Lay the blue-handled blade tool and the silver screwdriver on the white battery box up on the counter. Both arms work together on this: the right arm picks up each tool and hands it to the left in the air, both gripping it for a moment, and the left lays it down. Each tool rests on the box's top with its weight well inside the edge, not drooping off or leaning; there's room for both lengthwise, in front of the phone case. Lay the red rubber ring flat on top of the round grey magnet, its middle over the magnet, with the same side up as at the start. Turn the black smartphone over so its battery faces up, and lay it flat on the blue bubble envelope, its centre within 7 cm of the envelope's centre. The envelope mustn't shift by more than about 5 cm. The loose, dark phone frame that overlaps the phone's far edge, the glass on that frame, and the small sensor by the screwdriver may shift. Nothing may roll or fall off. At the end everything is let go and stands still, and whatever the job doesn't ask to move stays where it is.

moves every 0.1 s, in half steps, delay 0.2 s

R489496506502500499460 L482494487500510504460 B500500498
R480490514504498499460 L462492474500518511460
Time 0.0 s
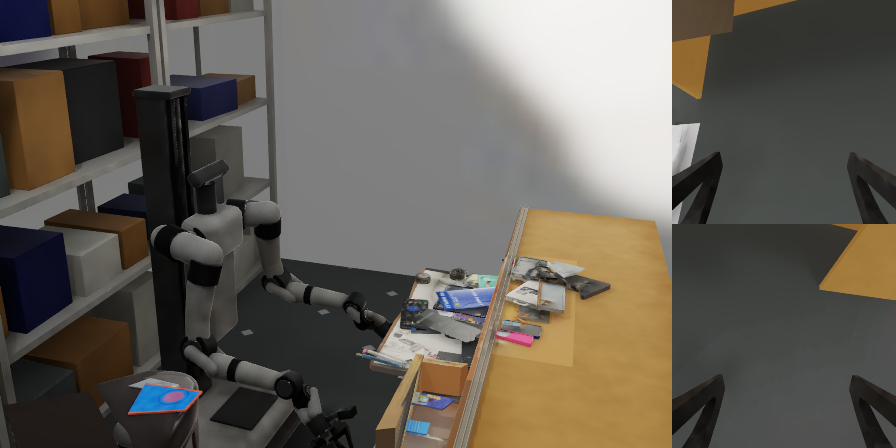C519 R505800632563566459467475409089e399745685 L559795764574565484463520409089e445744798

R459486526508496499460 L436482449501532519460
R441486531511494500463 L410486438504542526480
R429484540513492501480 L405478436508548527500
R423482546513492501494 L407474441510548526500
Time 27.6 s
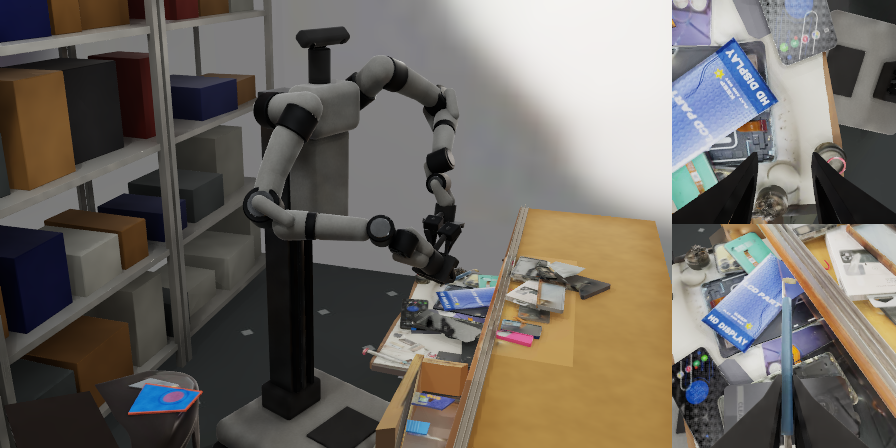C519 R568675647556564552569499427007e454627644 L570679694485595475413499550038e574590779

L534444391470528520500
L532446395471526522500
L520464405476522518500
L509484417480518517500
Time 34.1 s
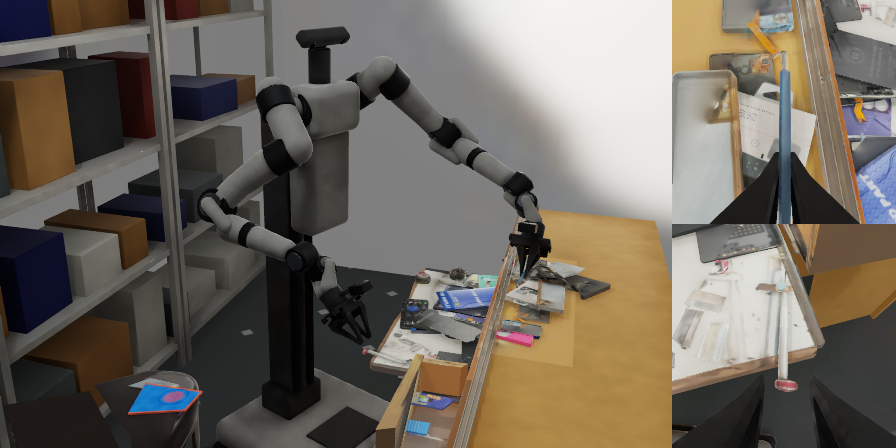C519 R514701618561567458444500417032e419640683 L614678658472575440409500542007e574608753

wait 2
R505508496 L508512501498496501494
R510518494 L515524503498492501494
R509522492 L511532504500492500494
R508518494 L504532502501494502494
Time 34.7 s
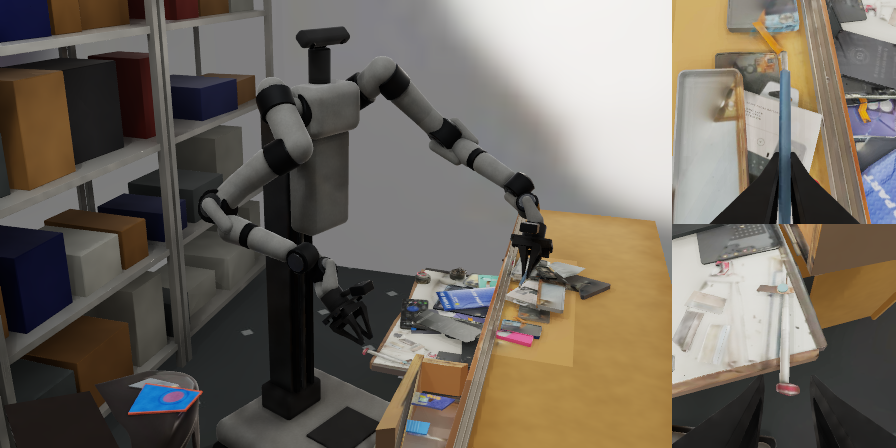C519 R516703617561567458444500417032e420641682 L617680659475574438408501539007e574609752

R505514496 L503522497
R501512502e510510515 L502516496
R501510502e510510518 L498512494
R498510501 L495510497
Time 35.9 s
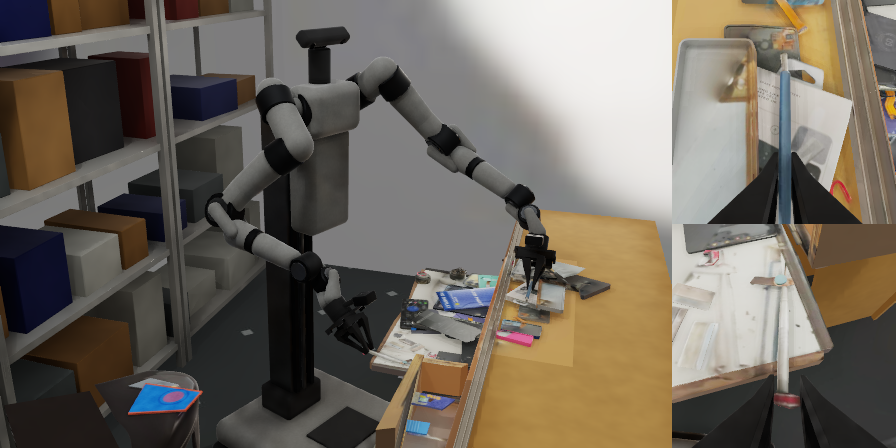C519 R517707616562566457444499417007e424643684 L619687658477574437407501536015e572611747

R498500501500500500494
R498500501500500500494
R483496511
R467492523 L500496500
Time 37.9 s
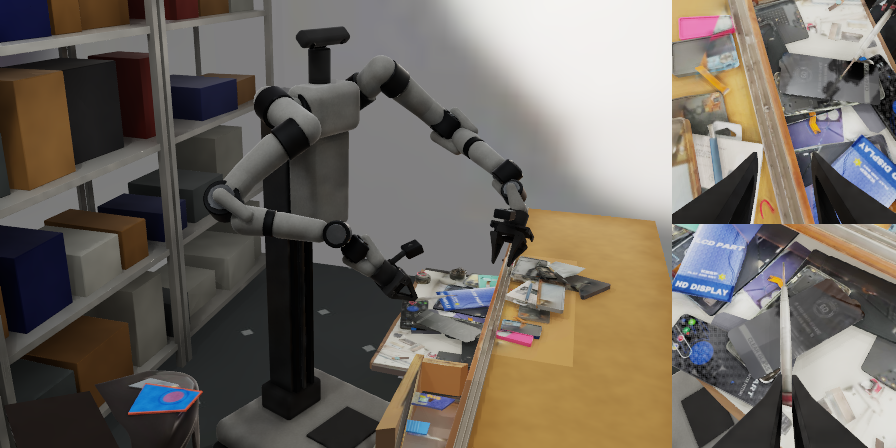C519 R549683642567568529539502408006e434625649 L594668660460575448421500561038e576602762

R579458520498458494494 L442498496500516497500
R565464519498468494494 L450520484502510499500e494522490
R544476513499480496494 L463538474
R530484511500486497494 L460546468
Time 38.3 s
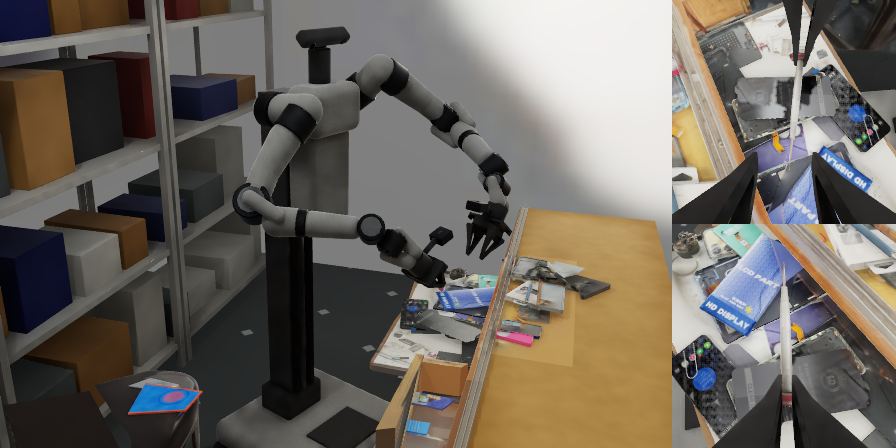C519 R565677646556568548565500424006e450625643 L582667660455577455430501571038e576600764

R516490507500492497494 L476540471
R508492504 L484534477
R503496503 L490524482
R503496503 L493518485
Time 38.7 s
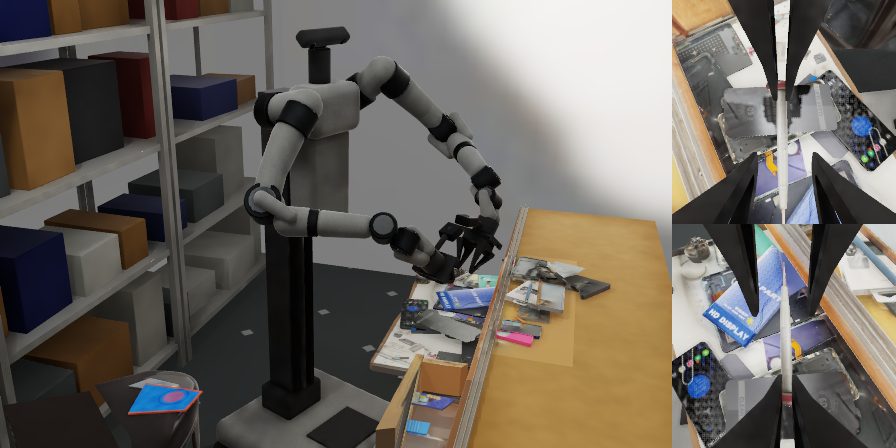C519 R568676647554567551569500428006e455624642 L575674655453576455431500572038e574606760

R503496503 L498512491
R503496503 L501506494
R503496503 L505504496
R501496502 L505504496
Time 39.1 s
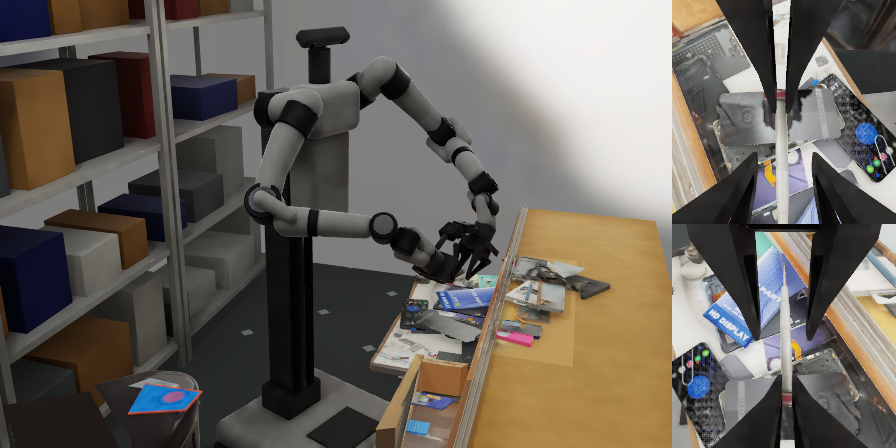C519 R568676648554567551569499428006e455624642 L574676654453576455431500572038e574608758

hold
hold
hold
hold
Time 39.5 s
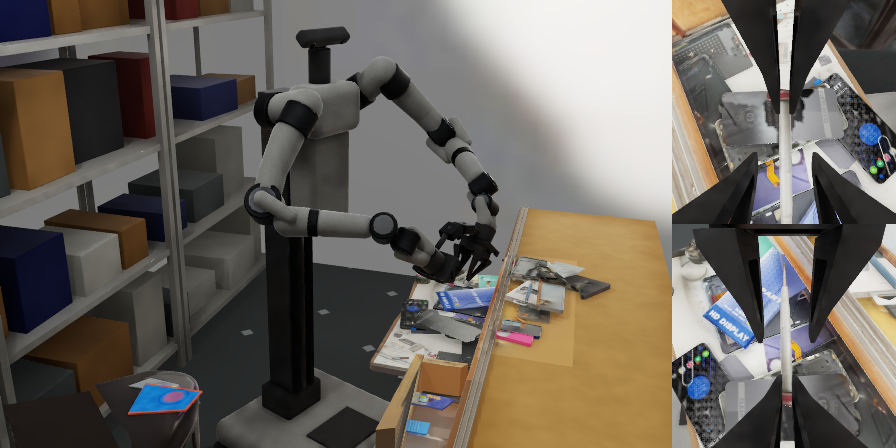C519 R568675648554567551570499428006e455624642 L574677654454576455430500572038e574608758

L500498500500500500463
L500498500500500500463
L500498500500500500478
L500498500500500500494
L500498500499500498494
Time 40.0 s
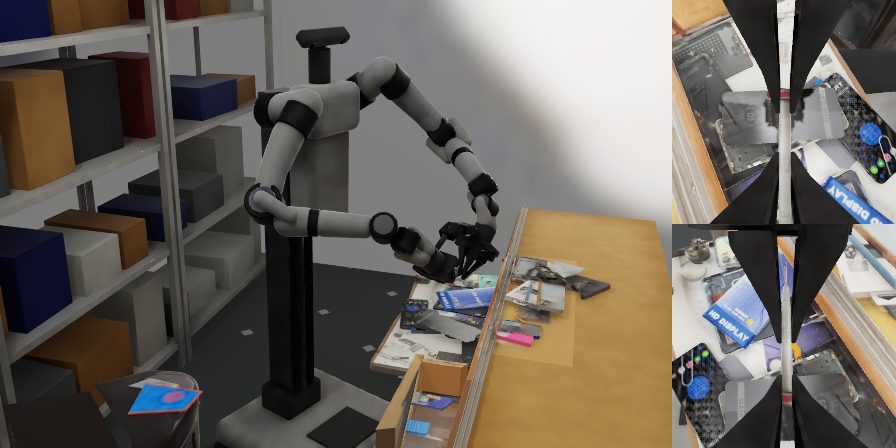C519 R568675648554567551569499428006e455624642 L574677654454576455430500572007e574608758

L500498500500500500494
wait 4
R500500500500500500527
R500500500500500500527
R500500500500500500521
hold
hold
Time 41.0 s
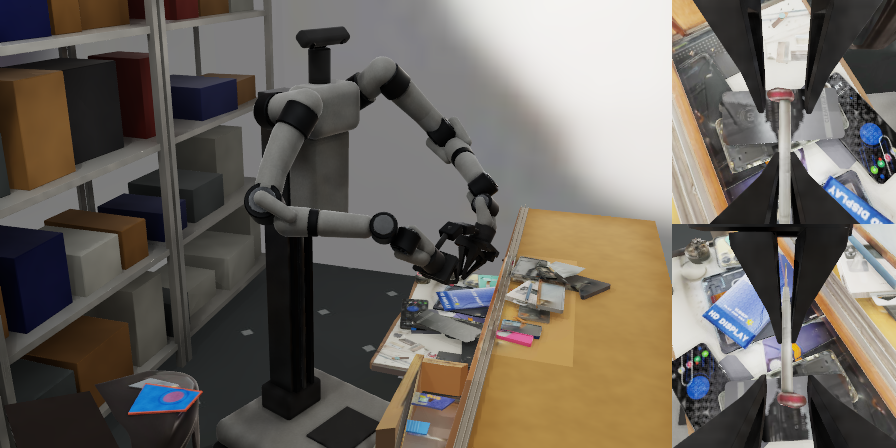C519 R568675648554567551570499428032e455624642 L574677654454576455430501572007e574608758

hold
hold
R485482489500500500540
R472466476498500501540
R459472482492490506537 L523498502
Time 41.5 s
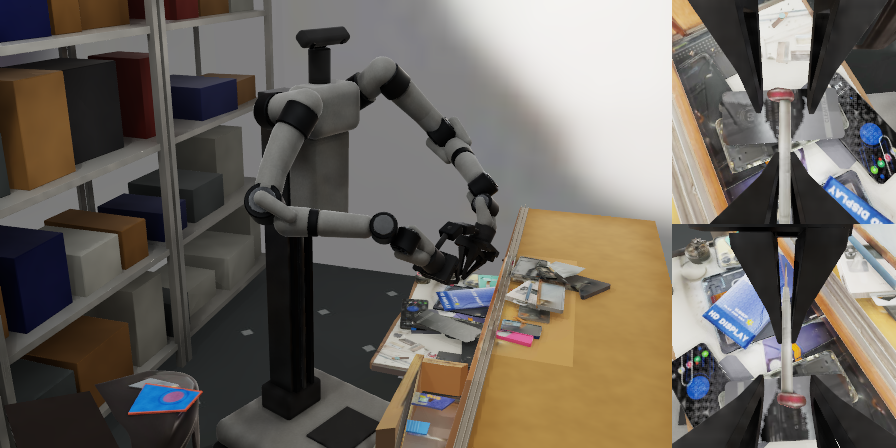C519 R568675648554566552570499429047e454623641 L574677654454576455430501572007e574608758

R454488494487480513518 L545498504
R458512527480468517508 L584500510499486498494
R464532548473460517500 L604500512497474500494
R469538560472458516500 L610502513496468501494
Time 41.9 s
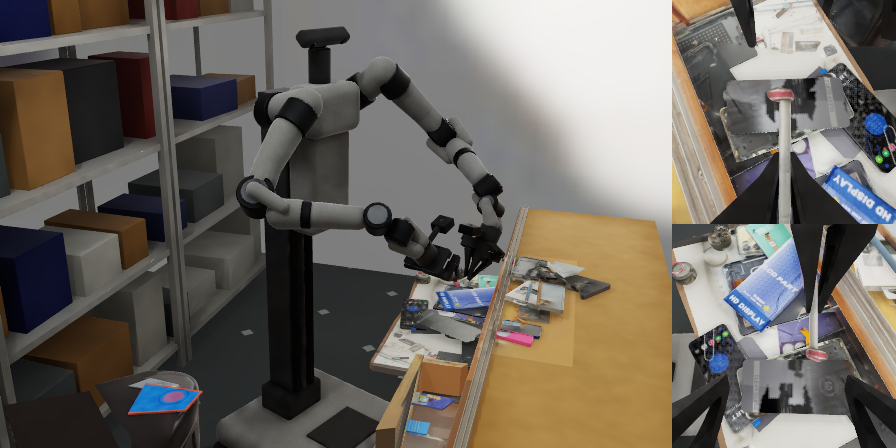C519 R559673647541575552579499439083e452618638 L583678655456577454427500569007e574608757

R472536560470456514500 L604508515495466504494
R475532560468456511500 L576506510495472504494
R476532559465456508500 L555502503496480501494
R481542552462464508500 L536498496496488501494
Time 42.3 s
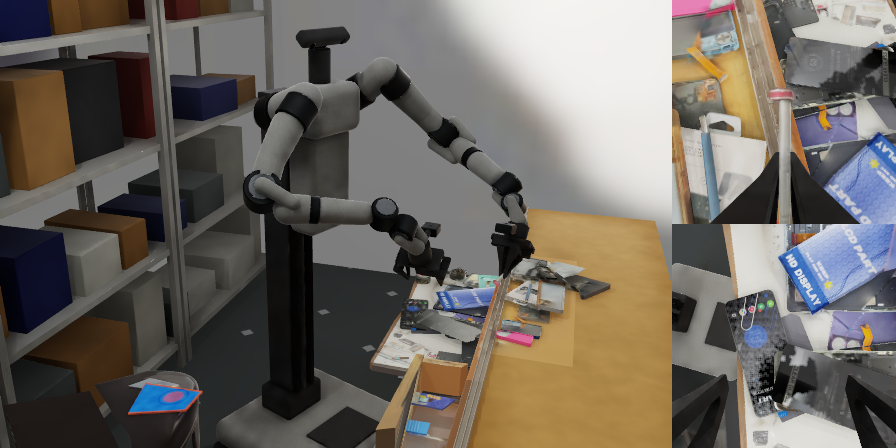C519 R551683661515589543594500467084e456616638 L605679659467576444414500551007e574608757

R489550543460472505500 L529498497497490500494
R501544526464486504500 L513496497
R505540509470496504500 L505496496
R509526498478500502500 L503494495
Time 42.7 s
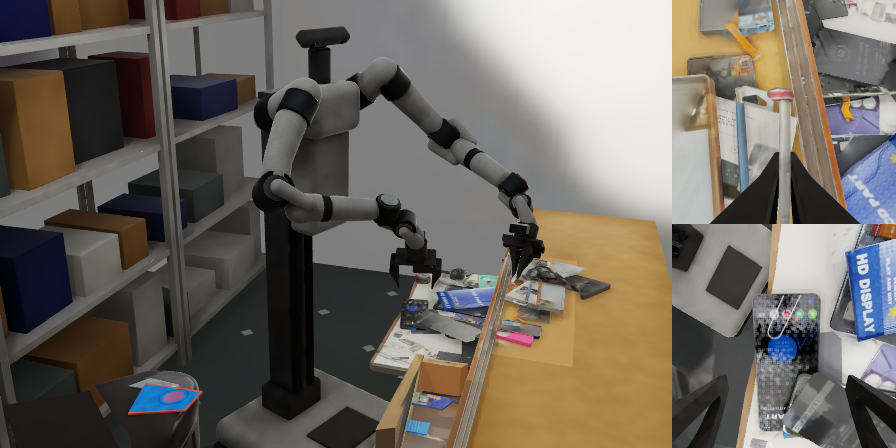C519 R547694671503598520599500489084e462617639 L610679659471575441411501546007e574609756

R508516501487500500500 L503494495
R504508499492502499500 L503496495
R502502496 L503496495
R502498496
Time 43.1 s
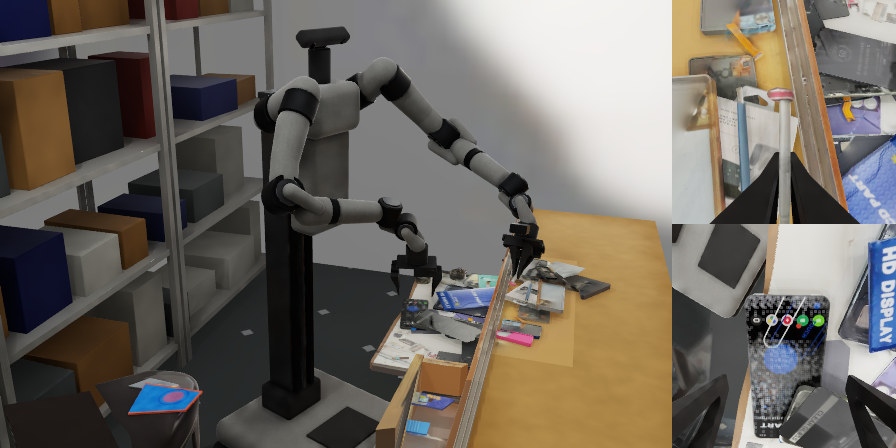C519 R549698672502600509599499489084e466619641 L610679659471575441411501545007e574609756

R502498496
R502498496
R502498496
hold
hold
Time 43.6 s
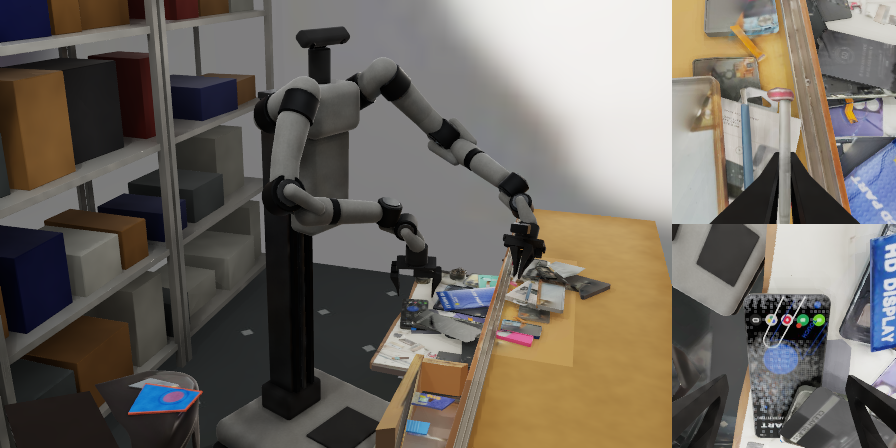C519 R549698671502600508599499488084e466619641 L610679659471575441411501545007e574609756

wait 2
R500514497 L505510496498498501494
R500532497503500500500 L509522492498496501494
R499538498 L505530493
R497534503 L501526492501498502494
R501522504 L501516492
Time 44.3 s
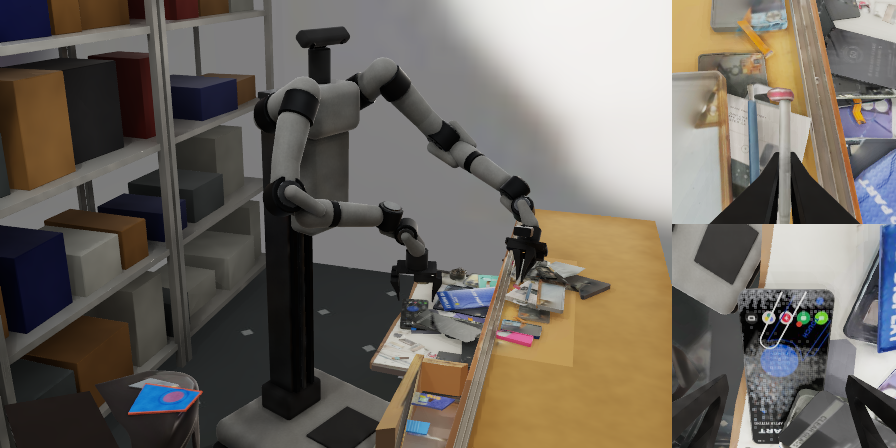C519 R548703670501600508599500488084e467620642 L612683658472574439410501543007e573611753

R503516503 L501510494
R503512500 L500508497
R503510500 L499508498
R503506500 L497506500
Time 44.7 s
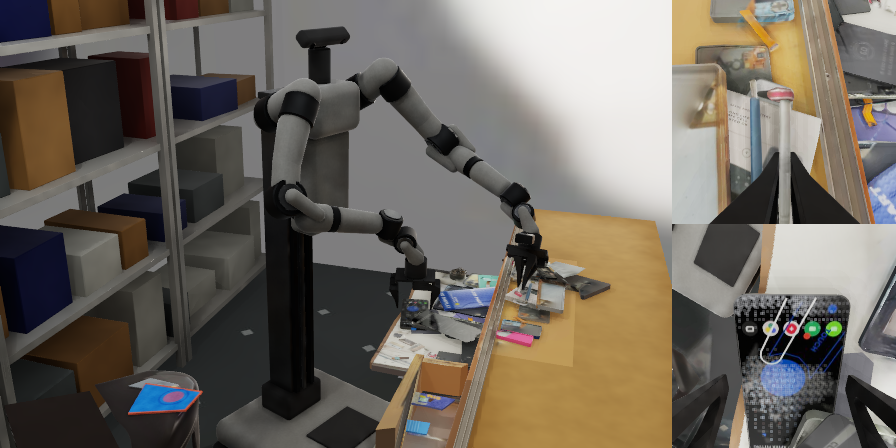C519 R548707670501600509599500488084e467622644 L613686656473574439409501541007e572612750

R501504502 L497504500
hold
hold
R503500500500502500460 L496500501500502500514
